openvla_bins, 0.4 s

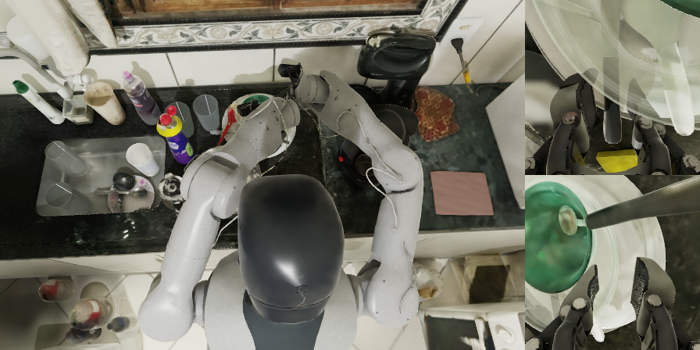R 72 -232 1158, -36 2 93, 93 -6 36, 33. L -17 -105 1139, -25 21 94, 89 -33 31, 26. Camera 1105, -1 -35 -94

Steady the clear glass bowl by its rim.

128 128 127 128 128 129 68 128 126 127 128 128 128 52
